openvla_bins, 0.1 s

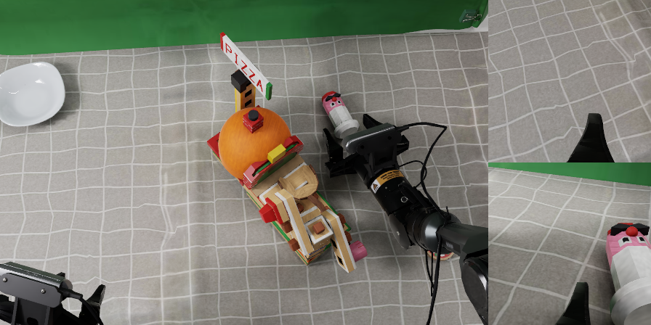R 181 -58 996, -33 -67 66, 94 -33 13, 71. L -217 166 750, 19 -36 91, 96 26 -10, 50. Camera 929, 0 -38 -92

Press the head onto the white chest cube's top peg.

128 127 129 128 128 128 183 128 128 128 128 128 128 127
